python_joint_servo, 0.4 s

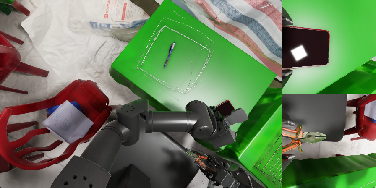R joints 38 -52 14 -124 7 13 46, 188 -166 27, 7 64 -76, 100 -6 4, 48. L joints -29 5 -63 -80 69 46 50, 413 -128 12, 49 -26 -83, -47 -88 0, 79. Camera 237 200 872, 9 6 -99, 51 -86 0
right.servo_j([0.661, -0.908, 0.251, -2.160, 0.125, 0.220, 0.803])
right.gripper.move(0.048)
left.servo_j([-0.507, 0.081, -1.106, -1.402, 1.196, 0.803, 0.871])
left.gripper.move(0.079)

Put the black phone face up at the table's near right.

right.gripper.move(0.002)
left.servo_j([-0.528, 0.089, -1.133, -1.397, 1.225, 0.781, 0.875])
left.gripper.move(0.038)
